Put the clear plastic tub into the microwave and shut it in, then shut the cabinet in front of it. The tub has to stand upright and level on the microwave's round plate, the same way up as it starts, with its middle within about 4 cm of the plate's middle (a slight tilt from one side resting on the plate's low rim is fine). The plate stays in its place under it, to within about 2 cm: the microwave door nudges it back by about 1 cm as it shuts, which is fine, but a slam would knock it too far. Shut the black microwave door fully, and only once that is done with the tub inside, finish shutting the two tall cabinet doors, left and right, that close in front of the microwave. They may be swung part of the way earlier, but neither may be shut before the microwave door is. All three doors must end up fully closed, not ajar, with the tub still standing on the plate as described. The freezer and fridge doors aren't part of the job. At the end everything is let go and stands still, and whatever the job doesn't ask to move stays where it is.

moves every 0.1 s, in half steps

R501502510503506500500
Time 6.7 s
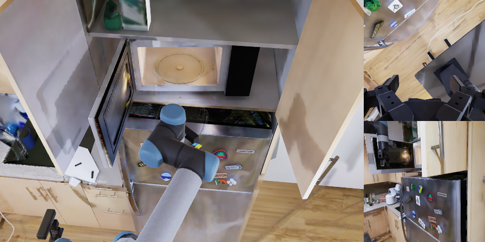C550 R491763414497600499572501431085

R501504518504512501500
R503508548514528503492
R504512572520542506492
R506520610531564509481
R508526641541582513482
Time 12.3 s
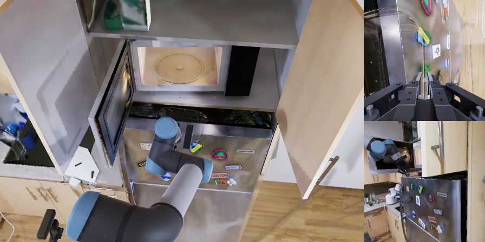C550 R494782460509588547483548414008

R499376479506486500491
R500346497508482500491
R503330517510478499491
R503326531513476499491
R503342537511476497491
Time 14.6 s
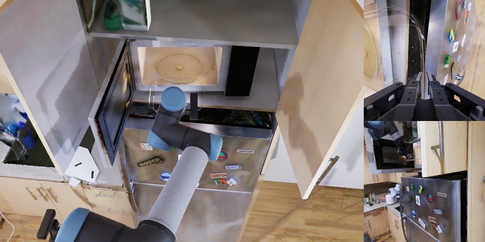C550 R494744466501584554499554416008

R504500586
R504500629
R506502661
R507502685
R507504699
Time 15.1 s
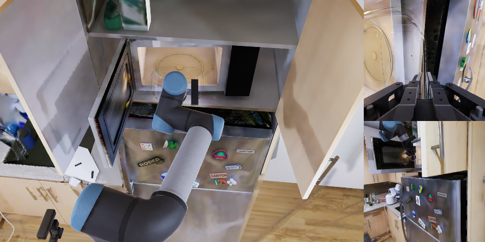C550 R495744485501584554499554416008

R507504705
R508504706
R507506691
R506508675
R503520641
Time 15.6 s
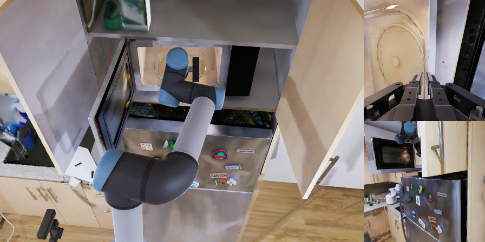C550 R497744514501584554500554416008

R501534612
R500538576
R497540551
R497530528
R497522517
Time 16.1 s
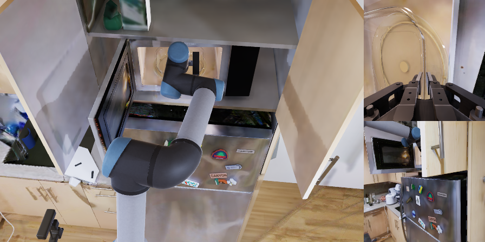C550 R498749526501584554499554416008

R497514508
R497508506
R497506503
R496504501
R496502501
hold
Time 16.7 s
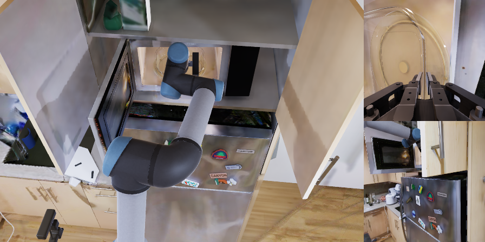C550 R497750526501584554500554416008

R499502501500500500524
R500500500500500500524
R500500500500500500524
R501500499500500500524
R501500499500500500512
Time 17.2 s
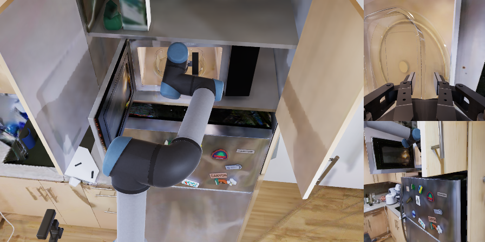C550 R497750527501584554500554416032

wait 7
R500492494
R500482489
R500460475
R499440462
R493432431
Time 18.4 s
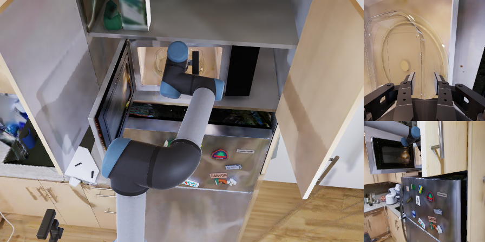C550 R497746524501584554500554416032

R489430404
R485436383
R482442371
R482452377
R483460387
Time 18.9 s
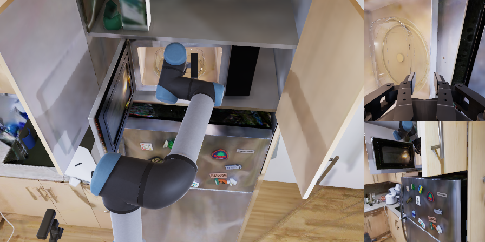C550 R495737508501584554500554416032

R486472412
R490480434
R493488459
R496492476
R497496486
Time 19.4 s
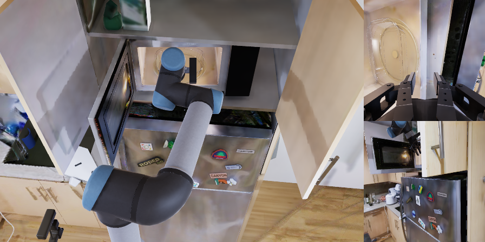C550 R494733498501584554500554416032

R499498493
R499500496
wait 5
R494494494
R490486487
R475468466501502501500
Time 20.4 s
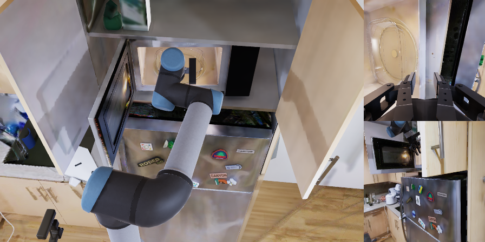C550 R493733497501584554499554416032

R459452448
R438428418503506500500
R421408395503506500500
R408390377503508500500
R398380364503508500500
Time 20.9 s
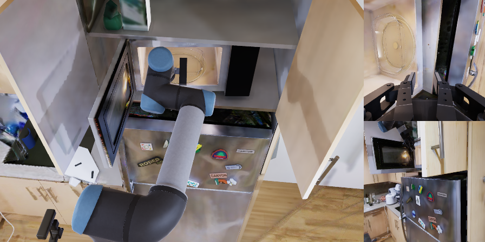C550 R484722485502583555497555417032

R394374357503508500500
R390368353503508500500
R388366351503508500500
R388364349503508500500
R386364351503508500500
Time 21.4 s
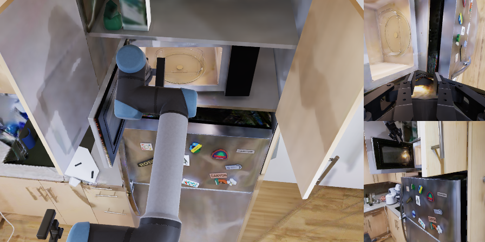C550 R467703463504583556494556417032

R381364353504508499500
R361378373504508499500
R340392391504508499500
R325422426503506500500
R316448457
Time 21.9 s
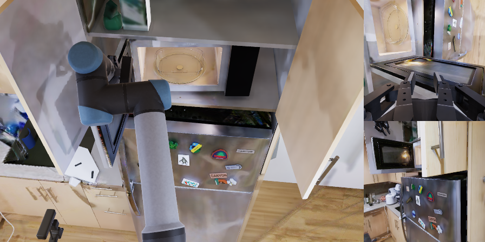C550 R446686445507582556490557418032

R325492483
R335528501
R374572507
R409604508
R446614506
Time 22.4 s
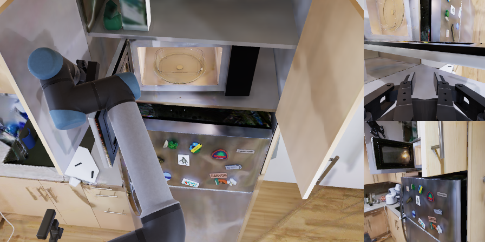C550 R424691444507582557490557418032

R470616504
R486594503
R494572500
R497546500
R499526501
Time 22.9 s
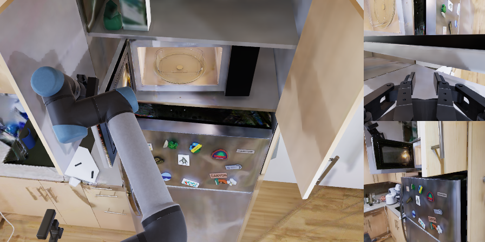C550 R422705444507582557490557418032

R499512501
R499506501
hold
hold
hold
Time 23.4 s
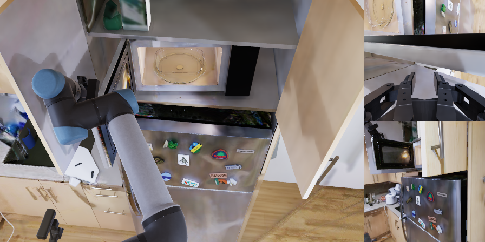C550 R422706445507582557490557419032

R508500497
R520500494503500500500
R550502487504498499500
R576504483507498499500
R616508480511498497500
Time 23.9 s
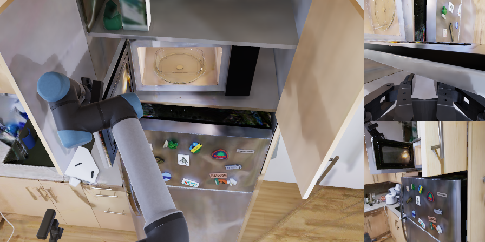C550 R427706443507581558490559420032

R647512477514498497500
R671514485516496499500
R685516490517496497500
R692516503518496499500
R695516514520496497500
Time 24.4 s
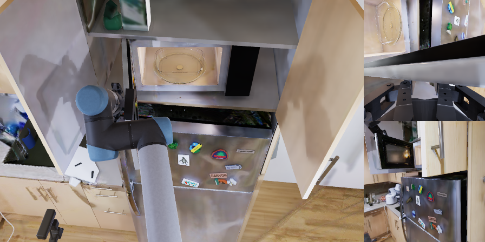C550 R452708442506576565492565424032

R694516530520496497500
R692516543520496497500
R689516560520496497500
R685516572520496497500
R681516588518496499500
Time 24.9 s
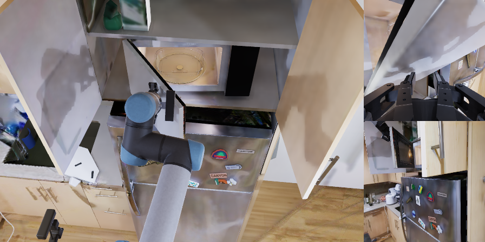C550 R480710449506569572494573431032

R675516599518496499500
R667516613518496499500
R658518625518496499500
R648518637518496499500
R639518647518496499500
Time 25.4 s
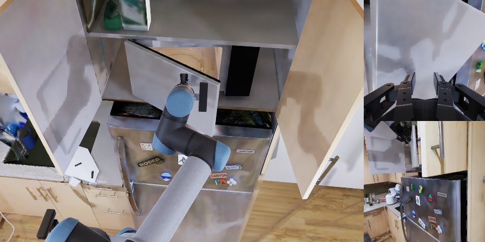C550 R504713466505561579496579439032

R626516657518496499500
R613514664518496499500
R593514658518498499500
R578512651517498500500
R559510630514498500500
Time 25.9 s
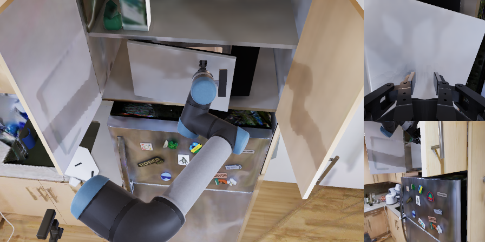C550 R520715490504554584498584446032

R545508610511498500500
R532506592508498500500
R524504578
R517502562
R511500551
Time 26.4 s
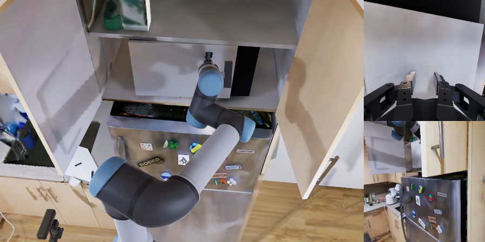C550 R525716503503550586498587450032

R507500535
R506498523
R506498514
R503498508
R503500506
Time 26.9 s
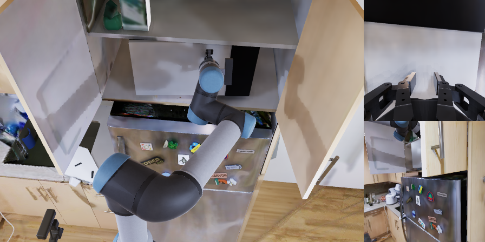C550 R525716506503550587498587450032

R503500506
R503500503
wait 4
R493500493
R483500486
R458498466
R432496446
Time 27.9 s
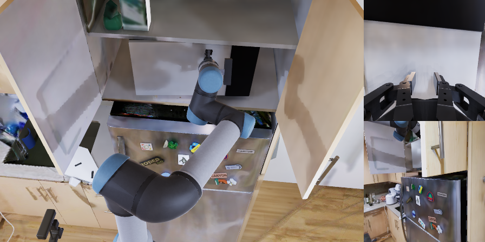C550 R524716505503550587498587450032

R395494418500496500500
R369492397
R346490377500494500500
R330490364500494500500
R322490356500494500500
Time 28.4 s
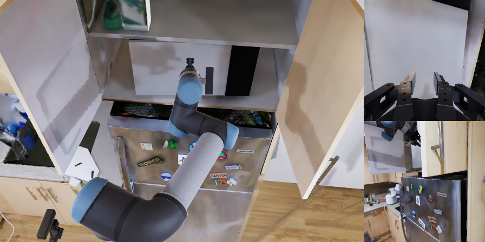C550 R505714490501550587499587450032

R316490353500494500500
R315492351
R316492350500494500500
R316492350
R318492349500494500500
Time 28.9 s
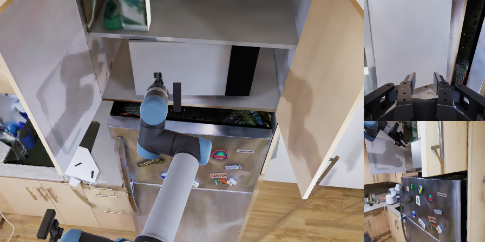C550 R477713469499550587501587450032

R318492349500494500500
R318492349500494500500
R318492349500494500500
R318490349500494500500
R318490349500494500500
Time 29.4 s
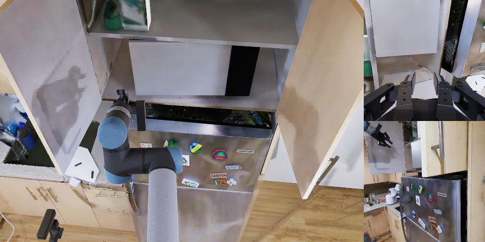C550 R449711447497550586502586450032

R320490349500494500500
R320490349500494500500
R320488349501494499500
R320486349503494500500
R320486349503494500500
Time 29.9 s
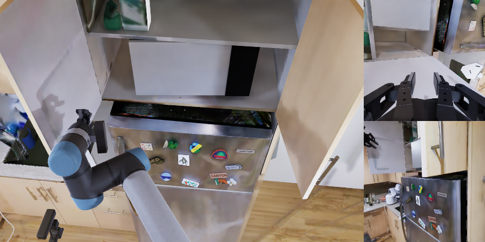C550 R422710425494551586504586450032

R316486353503494500500
R313486356501494501500
R302488381
R294488407
R299492449
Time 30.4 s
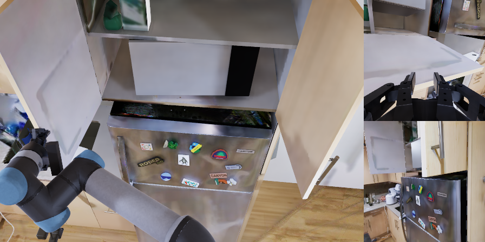C550 R393708406492550586505586450032

R308494483500496500500
R340498530
R368500566
R422500600
R465500623
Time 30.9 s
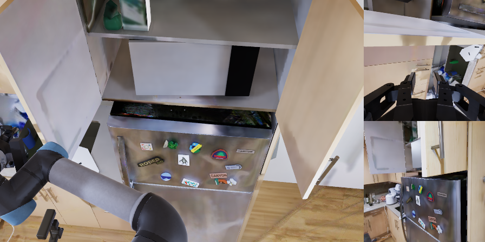C550 R370708411491550586505586450032

R499500623
R518500617
R523498593
R521498572
R516498547
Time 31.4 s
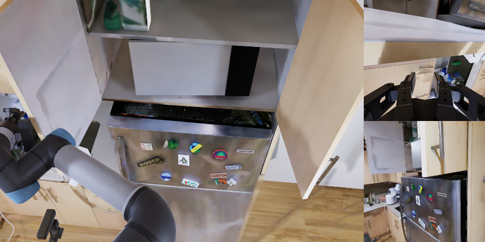C550 R372708427491551586506586450032

R508498528
R504498516
R501498507
hold
hold
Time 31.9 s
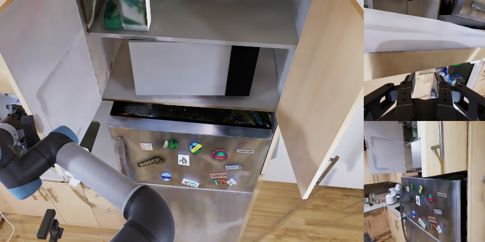C550 R372708430491550586506586450032

hold
R511500497
R523500494
R555500487500502500500
R585500480500504500500
R624500475
R657500470500506500500
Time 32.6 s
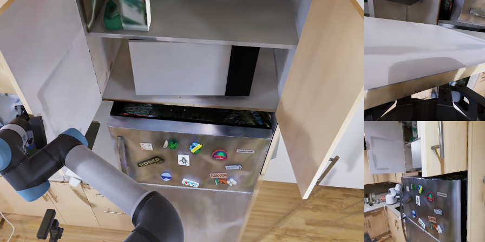C550 R382707428492550586505586450032

R682502473500508500500
R697502476501508499500
R704504489501508499500
R706504500500508500500
R708504516500508500500
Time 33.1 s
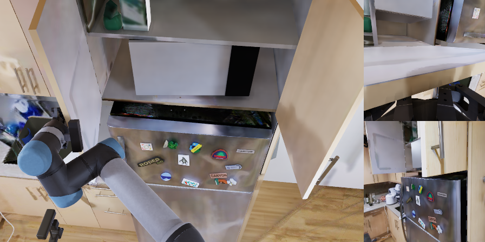C550 R411707426495550586503587450032

R705504527500508500500
R702504544500508500500
R699504555500508500500
R692504571500508500500
R688504581500508500500
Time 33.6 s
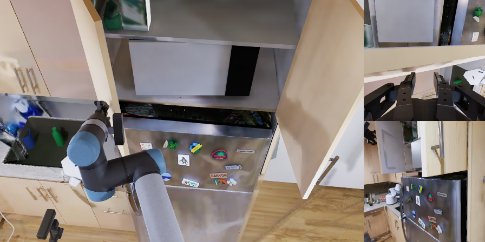C550 R441707434498550586501586450032

R681504596501508499500
R677502606501508499500
R668502617500508500500
R663502629500508500500
R651502640500508500500
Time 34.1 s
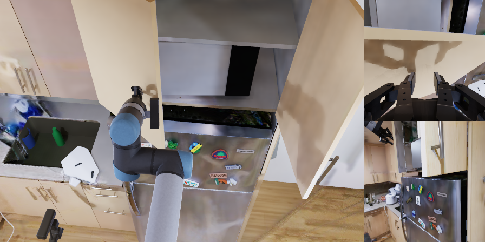C550 R467707451502550587499587450032

R644502650500508500500
R630502658500508500500
R620502666500508500500
R600502660500508500500
R585502653500506500500
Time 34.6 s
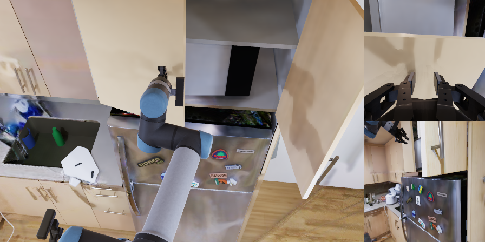C550 R486707475506550586497587450032

R565502630
R548502610500504500500
R535502589
R525502574
R520502559
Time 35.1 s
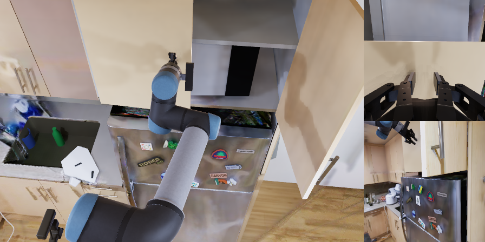C550 R493707491507550586496587450032

R514502548
R507502533
R503502520
R500500511
R497500506
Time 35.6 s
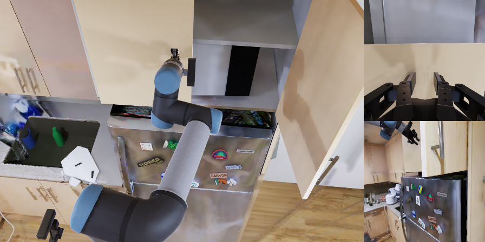C550 R495707496508550586496587451032

R497502503
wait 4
R506502492
R514500483
R537500460499502501500
R558498436
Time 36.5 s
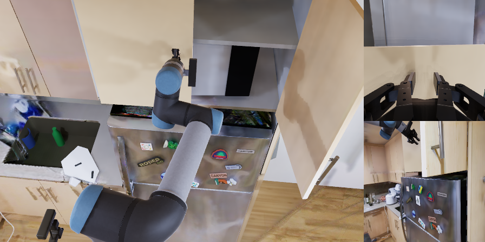C550 R496707494508550586496587451032

R588496404
R612496377497504500500
R632494357
R644494342497506500500
R650494333497506500500
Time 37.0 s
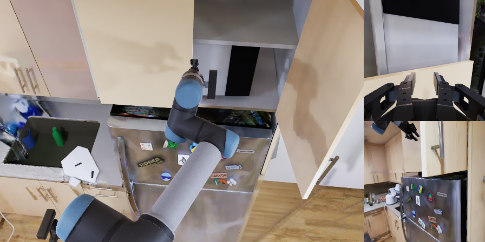C550 R514706477509551586495586450032

R653492330499506501500
R654492329500506500500
R654492326500506500500
R654492326500506500500
R654492326500506500500
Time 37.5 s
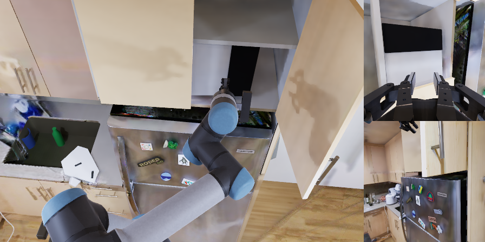C550 R538704451512552585493586449032

R653492328500506500500
R654490329501506501500
R654488329501508501500
R654486329501508501500
R654484329500508500500
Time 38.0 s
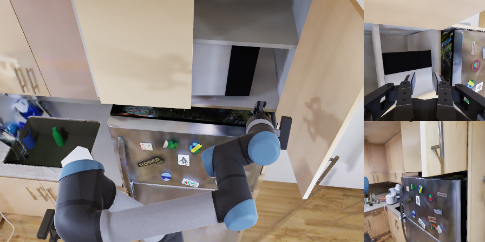C550 R562703426514552584491585448032

R654484329500506500500
R656486328500506500500
R656486328500506500500
R657486329500506500500
R660488332500506500500
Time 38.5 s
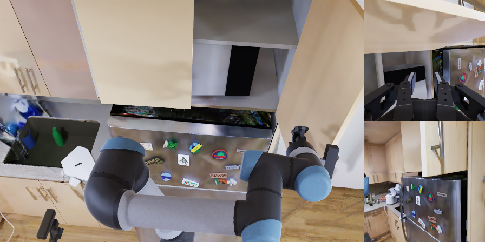C550 R586701400517553583490585448032

R671488349
R683490369500506500500
R685494408
R684496444
R663500496
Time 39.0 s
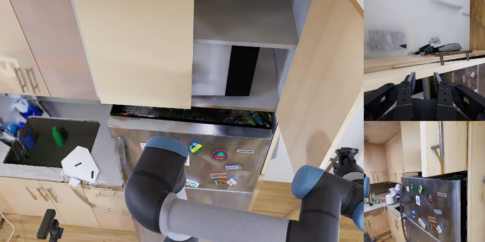C550 R613700383519553583488585448032

R640500538
R595500583
R557500613
R523500622
R500498619
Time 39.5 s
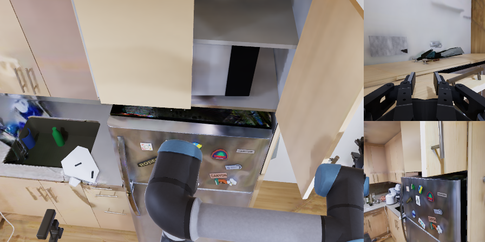C550 R627700394520553582488585448032

R491500596
R489502574
R491502548
R493502530
R494502517
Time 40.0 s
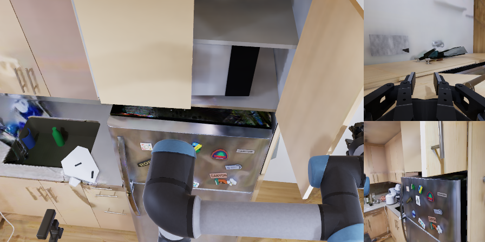C550 R626699404520553583488585448032

R494502508
R496502504
R496502501
R496502501
hold
hold
